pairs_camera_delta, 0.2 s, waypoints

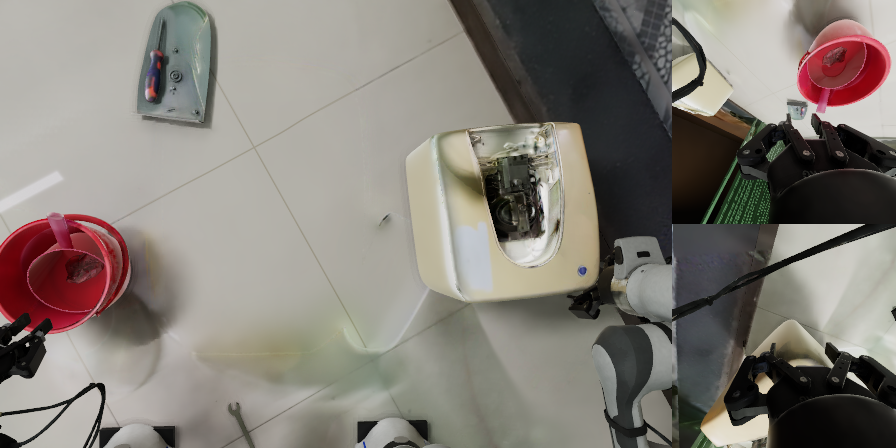R 496 114 1079, -5 4 100, -64 76 -6, 87. L -502 166 899, 29 -52 80, -96 -19 23, 40. Camera 1336, 7 -3 -100

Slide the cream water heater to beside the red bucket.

R: position x=-24 y=+3 z=+0 rotation rx=+0.3 ry=-1.6 rz=+0.6 grip=-1 | L: grip=+1
